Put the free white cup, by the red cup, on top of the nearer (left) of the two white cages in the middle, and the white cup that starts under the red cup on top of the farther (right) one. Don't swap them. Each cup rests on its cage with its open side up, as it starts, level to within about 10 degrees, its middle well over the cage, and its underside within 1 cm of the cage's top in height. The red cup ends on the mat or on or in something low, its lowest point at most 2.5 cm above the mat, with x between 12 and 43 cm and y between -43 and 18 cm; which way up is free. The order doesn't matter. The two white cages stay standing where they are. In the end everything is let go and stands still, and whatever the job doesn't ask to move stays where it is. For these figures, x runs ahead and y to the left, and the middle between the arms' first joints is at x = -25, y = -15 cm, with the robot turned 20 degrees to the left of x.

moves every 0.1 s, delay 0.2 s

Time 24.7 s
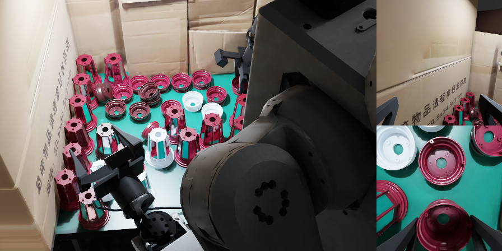C552 R538764495475597498488499599058e646661478 L456690393441480578580497560089e557704266

R498509499e498511496
R501511497
R504513495
R502510498
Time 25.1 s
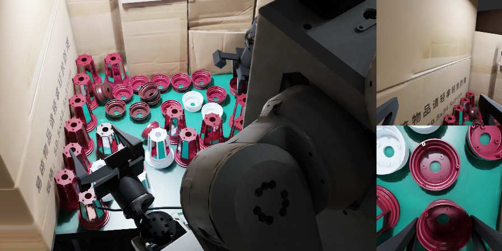C552 R537767496474596499488498599058e645664477 L456690393441480578580497560089e557704266

R499508499
R499506499
R499503498
hold
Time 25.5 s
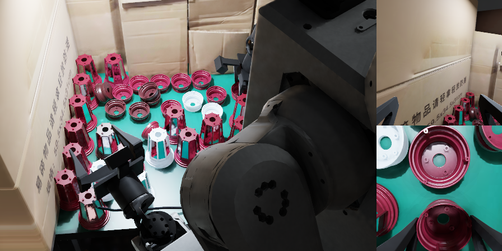C552 R538771496474597498488499599058e645665476 L456690393441480578580497560089e557704266

hold
hold
R499500499500500500516
R500500499500500500516
R500500500500500500512
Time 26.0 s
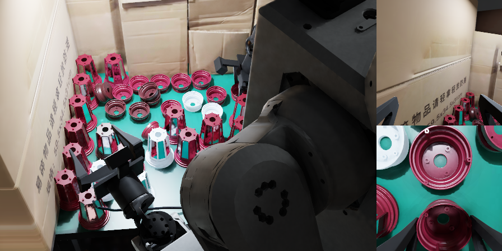C552 R538772495474597497488499599059e645666476 L456690393441480578580497560089e557704266

hold
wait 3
R498490499
R495480498
R482477496500500498500
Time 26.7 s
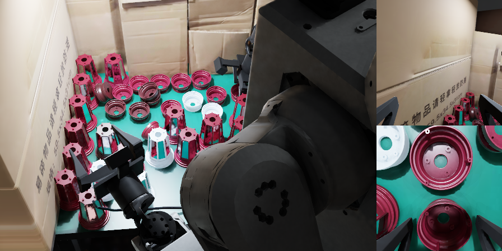C552 R538772495474597497488499599072e644665476 L456690393441480578580497560089e557704266

R471477498
R470484497
R468490492500499499500
R468494492
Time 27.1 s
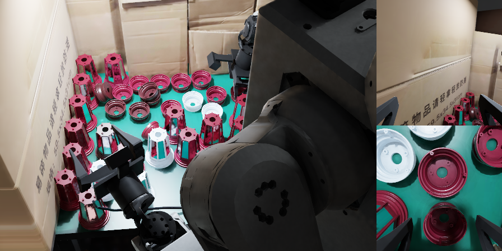C552 R532764494477597498488500599072e641665478 L456690393441480578580497560089e557704266

R463493491500500498500
R472494492
R476495494500499499500
R479496498e478498507
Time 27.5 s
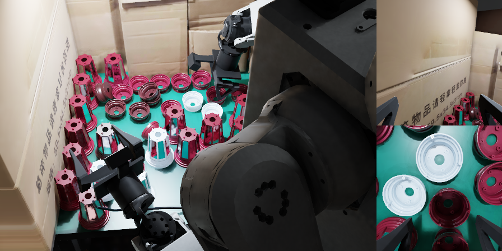C552 R520762489479598497488500599072e632668480 L456690393441480578580497560089e557704266

R479496498501501498500e475493509
R478494497
R480492499
R488495501
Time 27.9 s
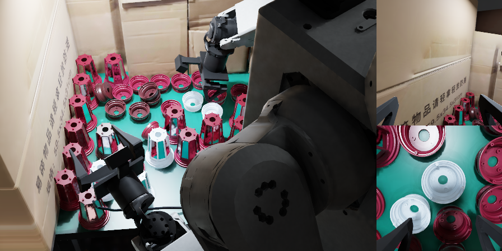C552 R514762488482598497489500599072e624668482 L456690393441480578580497560089e557704266

R493501501
R495504501501500499500
R496506500
R494505497
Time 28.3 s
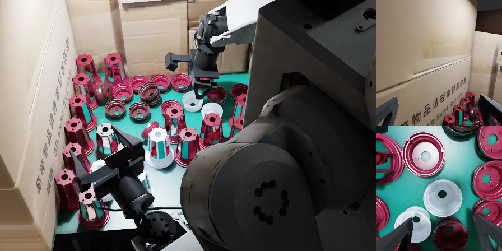C552 R507759488481598498488500599072e619666484 L456690393441480578580497560089e557704266

R493504498
R495504499
R497502500
hold
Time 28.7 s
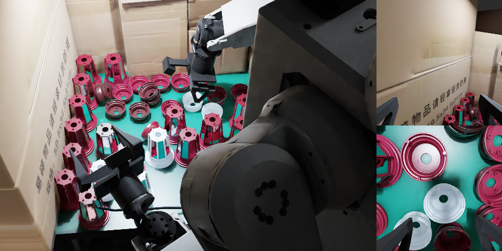C552 R506762487482598499487499599072e616667484 L456690393441480578580497560089e557704266

hold
hold
R499508501499505502500
R498514500499509504500
R502516497499507502500
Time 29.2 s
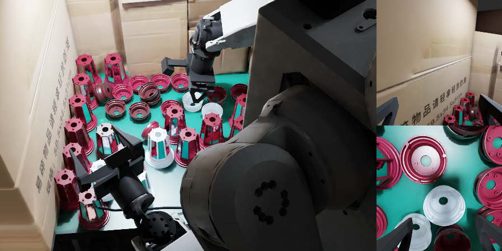C552 R505762487481598499489499599072e615668483 L456690393441480578580497560089e557704266

R505517493499506501500
R501513497499506503500e503505497
R499510499500506503500e501501499
R500506501500504501500
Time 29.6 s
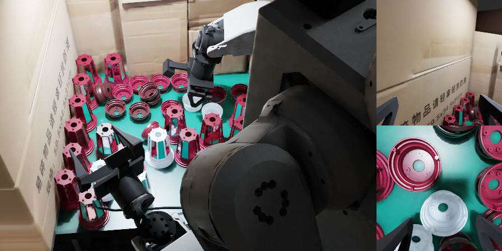C552 R505767487478598500498499600072e617673480 L456690393441480578580497560089e557704266

R497502503
R497505501
R498507500
R498506500500501501500
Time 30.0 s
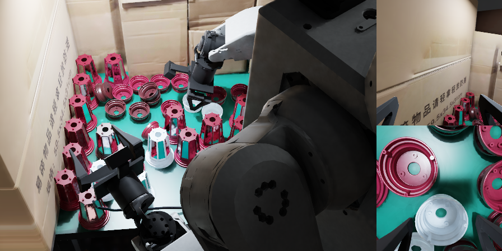C552 R505770487475597502505499600072e617674480 L456690393441480578580497560089e557704266

R500505498500500501473
R502504498500500500473e499497502
R501501500500500500486e498496503
R501502500500500499489
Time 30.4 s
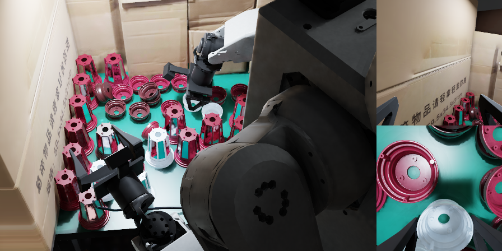C552 R504772487474597502505500600059e616675479 L456690393441480578580497560089e557704266

R500501500500500500489
R500500500500500500489
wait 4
R500489500
R500478500
R499463498
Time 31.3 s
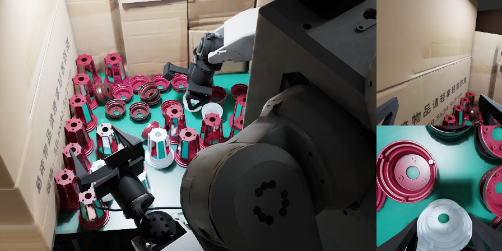C552 R504772487474597502505500600057e616674480 L456690393441480578580497560089e557704266

R497452502
R492448496501499501490
R490450486501497501490
R485457474501496501490
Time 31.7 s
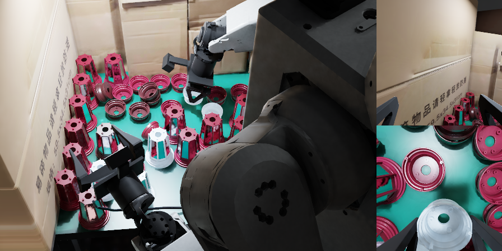C552 R504759485475597501505500600057e619669482 L456690393441480578580497560089e557704266

R479460467501497501490
R477471466501497501490
R478482466500496501490
R482491466500497501490
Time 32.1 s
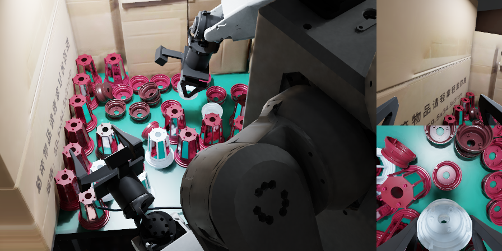C552 R499745474475597501503500600057e615660487 L456690393441480578580497560089e557704266

R485497464499497500490
R484499462499497500490
R482499463500497500490
R482500462499497500490
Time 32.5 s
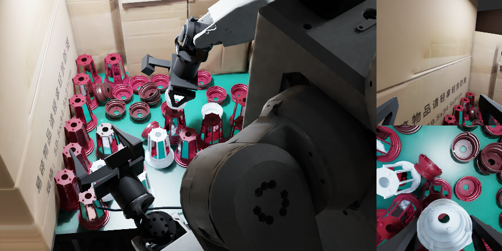C552 R492741462474597501499499600057e607660487 L456690393441480578580497560089e557704266

R483499462499497500490
R483499464499497501490
R482499463499497501490e472503497
R483499463e470501496
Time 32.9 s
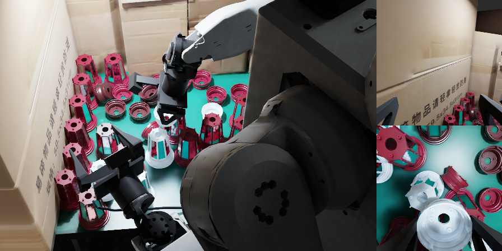C552 R486741448475597500496499600057e598664486 L456690393441480578580497560089e557704266

R482498463500497500490
R479496465500496501490
R481498464500497501490
R482499465
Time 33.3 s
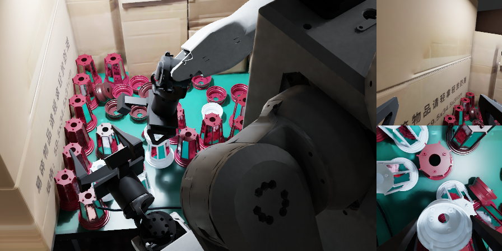C552 R480742434475597499492499600057e588666483 L456690393441480578580497560089e557704266

R490500476e478495497
R491500480499498500490e479492498
R489498485
R485496486
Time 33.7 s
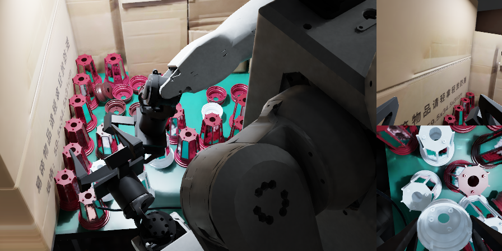C552 R476743421475597497490501600057e578668480 L456690393441480578580497560089e557704266

R489498482500498501490
R493499485e485495497
R496499491e489492500
R497501495
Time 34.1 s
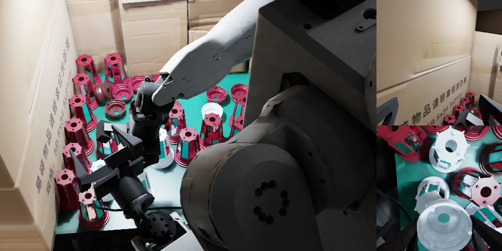C552 R472742416474597497489500599057e572667479 L456690393441480578580497560089e557704266

R494500498
R495504498
R497505497
R496504496500499500490
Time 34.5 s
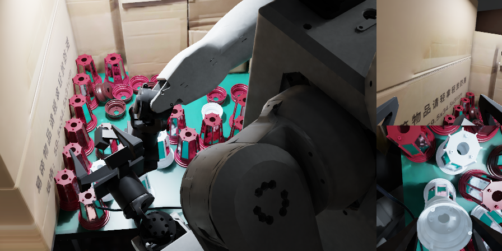C552 R471744413474597497488500599057e569667478 L456690393441480578580497560089e557704266

R498504496
R498502498
hold
hold
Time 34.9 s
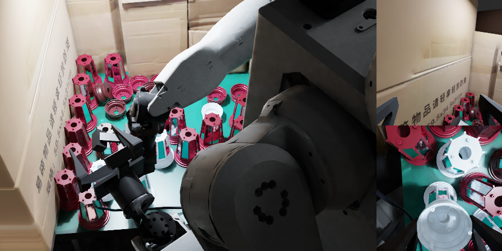C552 R470745412474597498488499599057e568667477 L456690393441480578580497560089e557704266

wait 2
R501501500
R501501499
R502501499
R502501499
R502501499500500500517
R501501499500500500517
